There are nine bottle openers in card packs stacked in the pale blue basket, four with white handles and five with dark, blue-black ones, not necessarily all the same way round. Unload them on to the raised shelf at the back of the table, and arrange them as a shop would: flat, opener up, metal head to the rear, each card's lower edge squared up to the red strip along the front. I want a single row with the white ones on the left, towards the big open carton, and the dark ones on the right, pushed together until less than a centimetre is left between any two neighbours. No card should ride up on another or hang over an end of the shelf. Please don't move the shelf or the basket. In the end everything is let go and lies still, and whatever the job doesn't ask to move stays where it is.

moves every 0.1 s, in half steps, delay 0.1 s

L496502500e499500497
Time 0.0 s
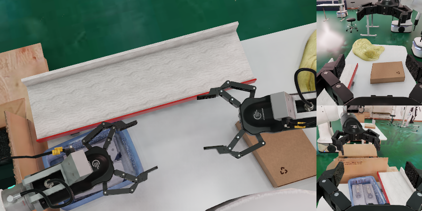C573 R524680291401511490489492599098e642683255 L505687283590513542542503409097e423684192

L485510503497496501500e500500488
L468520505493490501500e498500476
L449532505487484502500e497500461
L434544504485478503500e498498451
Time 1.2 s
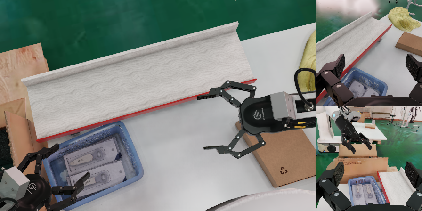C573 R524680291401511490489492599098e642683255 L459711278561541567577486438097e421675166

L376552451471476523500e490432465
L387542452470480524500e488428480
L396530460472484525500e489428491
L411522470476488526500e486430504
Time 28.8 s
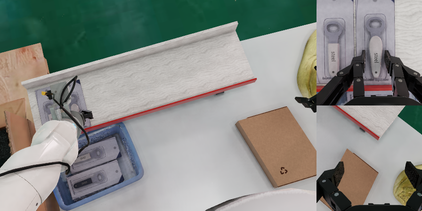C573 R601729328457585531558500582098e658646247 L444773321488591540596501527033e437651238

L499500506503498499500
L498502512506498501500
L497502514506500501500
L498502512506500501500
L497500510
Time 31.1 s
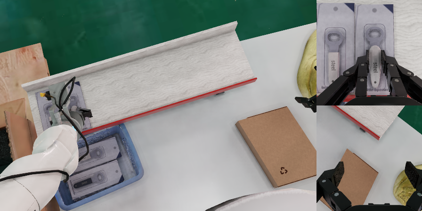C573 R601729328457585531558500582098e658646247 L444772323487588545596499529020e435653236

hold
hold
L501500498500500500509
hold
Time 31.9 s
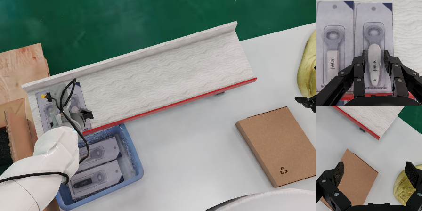C573 R601729328457585531558500582098e658646247 L444773322487588545596499529032e435653236

L498498503
Le496508495
Le496508495
hold
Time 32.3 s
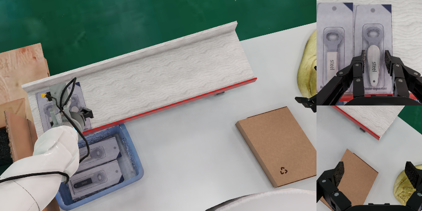C573 R601729328457585531558500582098e658646247 L444772323488588545596499529034e435653236

L497502498
hold
hold
hold
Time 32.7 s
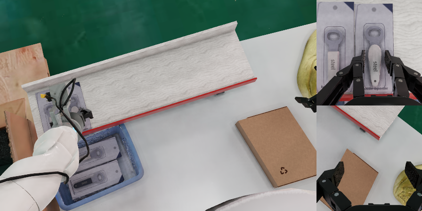C573 R601729328457585531558500582098e658646247 L444773322487588545596499529034e434654236

hold
L500480496
L502462492
L510454474493500496500
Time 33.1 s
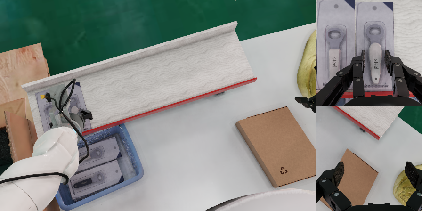C573 R601729328457585531558500582098e658646247 L444771321487589544596499529034e434652235

L516458452485500494500
L515468458487498495500
L516482456487500495500
L522496441482502495500
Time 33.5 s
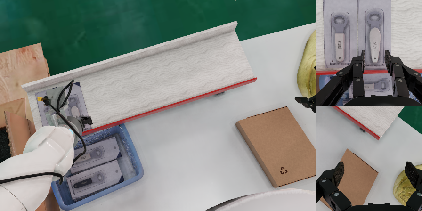C573 R601729328457585531558500582098e658646247 L446765313490593536596499529034e433646234

L524500429481500494500
L518498455489500496500
L511520476495500497500
L508540486
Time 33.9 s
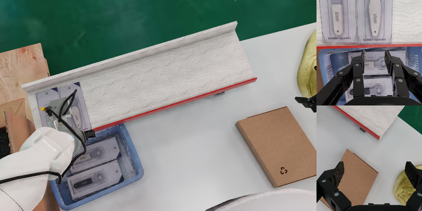C573 R601729328457585531558500582098e658646247 L450766302493596527596499529034e432644233

L507544483
L502536492
L503530504
L501522503
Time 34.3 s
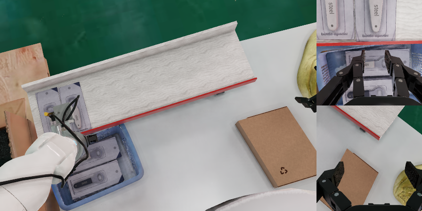C573 R601729328457585531558500582098e658646247 L450773300493596526596499529034e432647234

L502510505
L500502512
L500500516
L502500517
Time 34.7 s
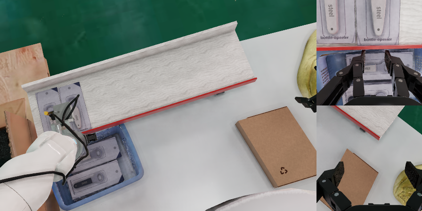C573 R601729328457585531558500582098e658646247 L449775302493596526596499529034e433649235

L503500515
L502496517
L503496520
L503496520
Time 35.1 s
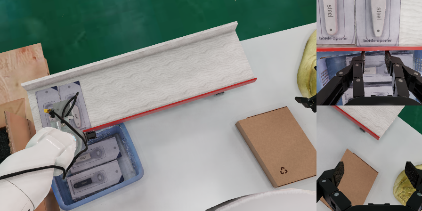C573 R601729328457585531558500582098e658646247 L449776303493597525596499529034e434650236

L504496518
L504496514
L505496512
L506496510
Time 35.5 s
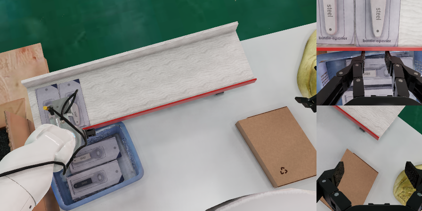C573 R601729328457585531558500582098e658646247 L448776305493597525596499529034e435650236

L504496509
L505496507
L505496507
L505496507
L503498506
L503498506
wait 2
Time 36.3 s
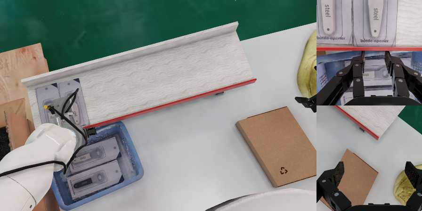C573 R601729328457585531558500582098e658646247 L449775306494596526596499529034e435650237

hold
hold
L502498488502506501500
L506498473501514498500
L505500455496522495500
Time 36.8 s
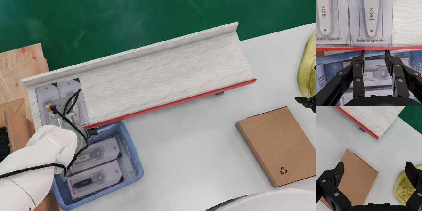C573 R601729328457585531558500582098e658646247 L451775306495596528597498525034e434650235

L499500444491522492500
L506500444492526491500
L504502447494528490500
L502508451499530490500
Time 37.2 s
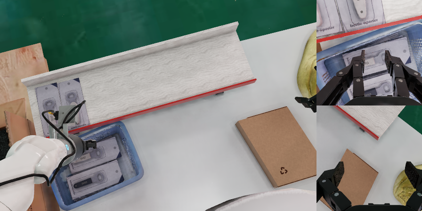C573 R601729328457585531558500582098e658646247 L452774297505597524600494503034e428650228

L500512454503530490500
L499514458504530493500
L498514460506530494500
L500514463507530495500
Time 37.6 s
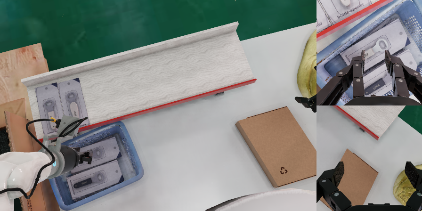C573 R601729328457585531558500582098e658646247 L453775292516595526597491477034e422652219

L497516461508528498500
L499516461508530498500
L502516460507532499500
L499516461506530501500
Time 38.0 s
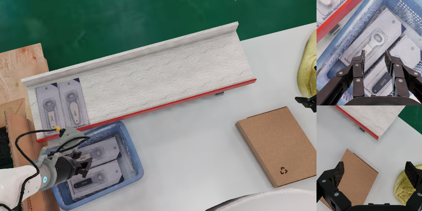C573 R601729328457585531558500582098e658646247 L453776287523593529588493452034e419656210

L501516462506530501500
L501514462505530498500
L500516459502532497500
L503516458498532495500
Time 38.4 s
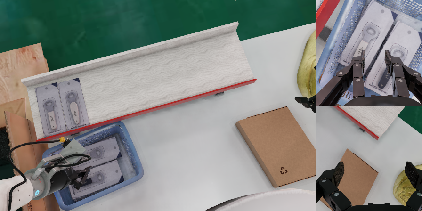C573 R601729328457585531558500582098e658646247 L453778282529591529573499431034e418658205

L508514461498534495500
L513512464498532495500
L514512467498528495500
L514510471497520496500
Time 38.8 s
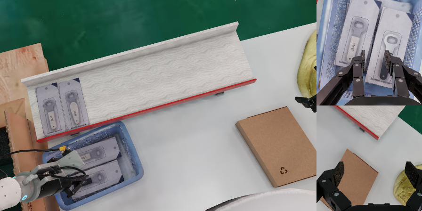C573 R601729328457585531558500582098e658646247 L452780277536590523554500416034e418662206

L515508474497518496500
L512506475500522496500
L510506478500518496500
L513506477497514496500
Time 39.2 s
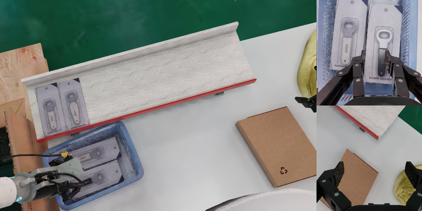C573 R601729328457585531558500582098e658646247 L452781274540590519541501409034e420664209

L514506480499514497500
L512504484499510497500
L510502487
L508502491
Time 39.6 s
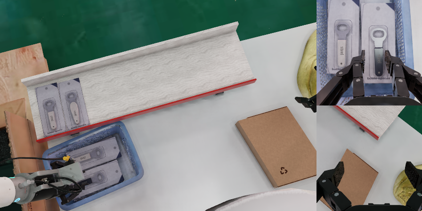C573 R601729328457585531558500582098e658646247 L453782272542589517534502406034e421665211

L509502492
L509502489
L509500489
L505500491
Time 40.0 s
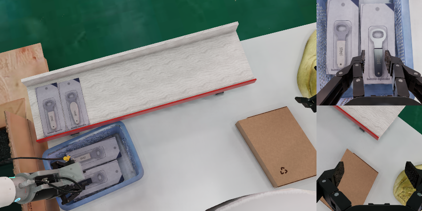C573 R601729328457585531558500582098e658646247 L453782272542589516533501406034e421666211

L501500494
L499502497
hold
hold
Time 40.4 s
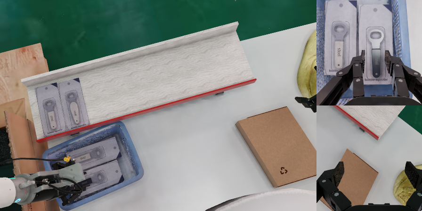C573 R601729328457585531558500582098e658646247 L454782271543589516533501406034e421666211

hold
hold
L501510498
L501518498500498500500
L501520498
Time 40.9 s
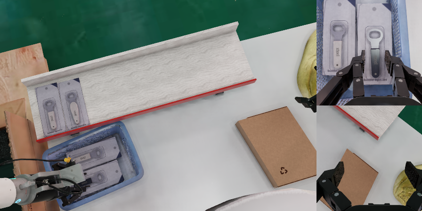C573 R601729328457585531558500582098e658646247 L454783271543589515533500406034e421666211

L502516501
L501510503
L500510504500498500500
L500512504
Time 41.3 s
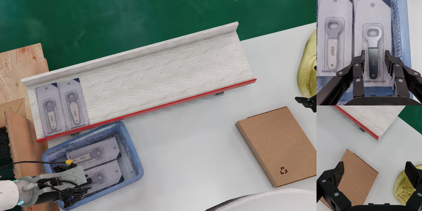C573 R601729328457585531558500582098e658646247 L454786270543589515534500406034e422668211

L501514503
L501508503
L500502504500498500466
L498500503500498500466
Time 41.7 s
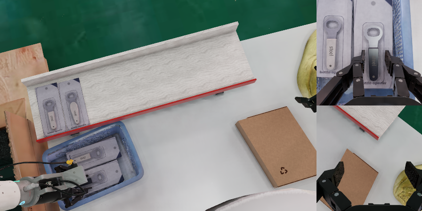C573 R601729328457585531558500582098e658646247 L454788270543589515535500406029e422669211

L497502501500500500477
L497502501500500500481
L497502501499500502481
L497502501499500502481
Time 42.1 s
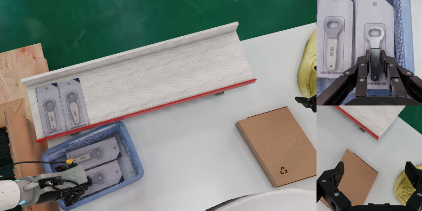C573 R601729328457585531558500582098e658646247 L454788270543589516535499406020e422669211

hold
hold
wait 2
L497480501
L497460501
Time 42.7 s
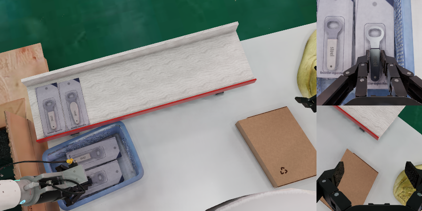C573 R601729328457585531558500582098e658646247 L454788270543589515535499406020e422668211

L495428504
L494412506
L509404526503490499490
L525406542503480499490
